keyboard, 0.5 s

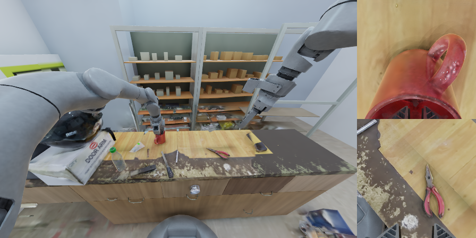R 325 302 426, -20 97 17, 64 0 77, 32. L -152 566 652, -1 95 31, -100 2 -9, 12. Base. Camera 636, 0 54 84, 100 0 0

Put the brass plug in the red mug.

R> z2 L> a2 r71 z19
